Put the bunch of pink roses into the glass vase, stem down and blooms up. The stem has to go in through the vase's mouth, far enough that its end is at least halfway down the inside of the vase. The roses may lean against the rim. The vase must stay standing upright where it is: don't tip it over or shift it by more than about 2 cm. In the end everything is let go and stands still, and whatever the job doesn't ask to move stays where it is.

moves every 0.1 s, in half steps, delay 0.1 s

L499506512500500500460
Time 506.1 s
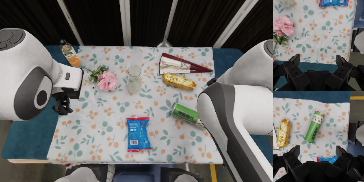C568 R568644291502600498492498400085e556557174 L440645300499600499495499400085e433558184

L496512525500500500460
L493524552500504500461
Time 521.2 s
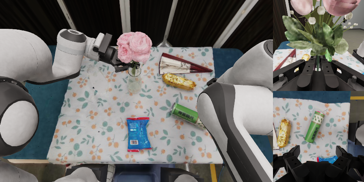C568 R568644291502600498492498400085e556557174 L503653342593525474473501404006e431565265

L496538499
L497532498
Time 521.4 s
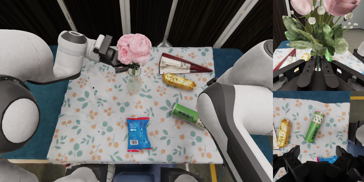C568 R568644291502600498492498400085e556557174 L503655342593525474473501404006e431565266

L497530498
L496530499
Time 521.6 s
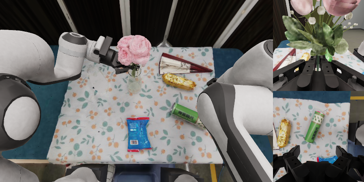C568 R568644291502600498492498400085e556557174 L503657342593525474473501404006e431566267

L496530499
L496532499
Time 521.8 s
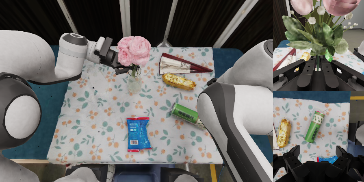C568 R568644291502600498492498400085e556557174 L503658342593525474473501404006e431566267

L496526499502504504494
L496522499502504504494
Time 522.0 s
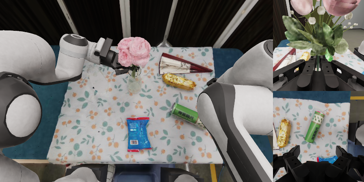C568 R568644291502600498492498400085e556557174 L503659342593525475474501404006e431567268

L497516498502504504514
L497514498500504503511
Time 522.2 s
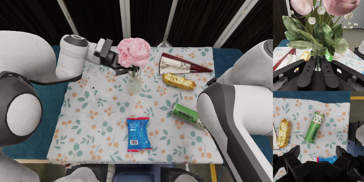C568 R568644291502600498492498400085e556557174 L503660342594525475474501404006e430567268

L497512498500504503523
L497512498499504504514
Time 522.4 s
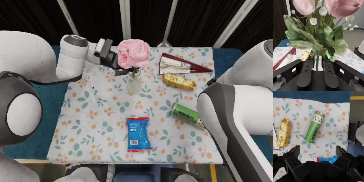C568 R568644291502600498492498400085e556557174 L503660342594525475474501404019e431567268

L497512498499504504518
L497508500500504503509
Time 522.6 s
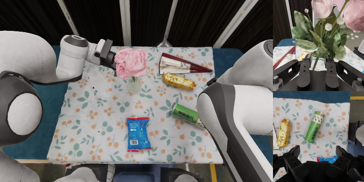C568 R568644291502600498492498400085e556557174 L502661341593526474473501404030e431567268

L499504504500502503513
L499500504502502501506
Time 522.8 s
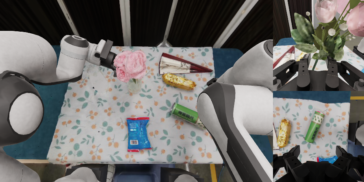C568 R568644291502600498492498400085e556557174 L502661341593526473472501404038e431568269

L499500504500502500512
L500500503500500500506
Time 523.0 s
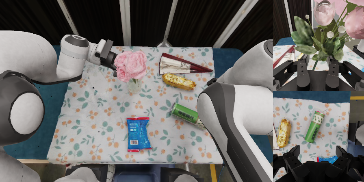C568 R568644291502600498492498400085e556557174 L502661342592527473472501404043e431568269

L500500500500500500512
L500500500498500499506
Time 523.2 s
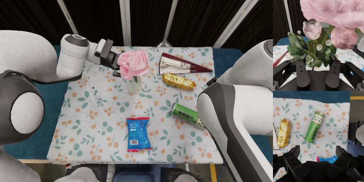C568 R568644291502600498492498400085e556557174 L502662342592527473472501404049e431568269

L500498500498500499513
L500498500500500500507
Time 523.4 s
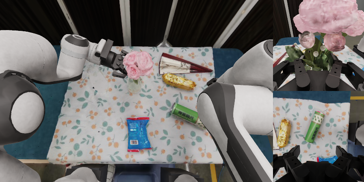C568 R568644291502600498492498400085e556557174 L502662342592527473472501404056e431568269

L500498500500500500518
L501498498500500500511
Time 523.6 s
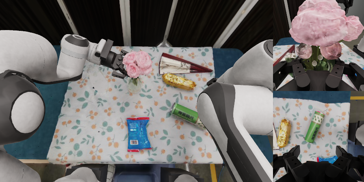C568 R568644291502600498492498400085e556557174 L502662342592527473472501404063e431568269

L501498498500500500510
hold
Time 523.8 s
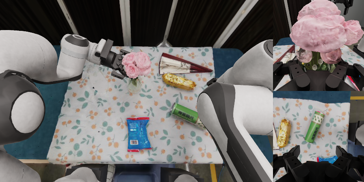C568 R568644291502600498492498400085e556557174 L502662342592527473472501404073e431568269

hold
hold
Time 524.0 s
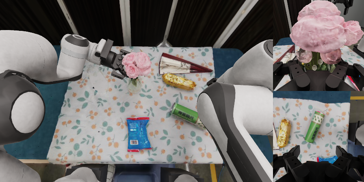C568 R568644291502600498492498400085e556557174 L502662342592527473472501404073e431568269

hold
L493496500500500500512
L486492502500500500512
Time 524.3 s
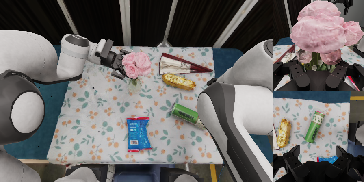C568 R568644291502600498492498400085e556557174 L502662342592527473471501404074e431568269

L465486509500500500511
L445480513
